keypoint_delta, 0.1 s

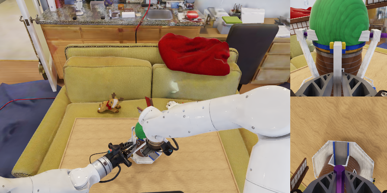R 57 750 485, 6 95 30, -69 26 -68, 12. L -42 806 526, 70 15 69, 70 -1 -71, 9. Camera 979, 1 68 74, 100 -2 0

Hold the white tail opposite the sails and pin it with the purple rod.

R494500504492503491509497507 L500500500494500506506500494
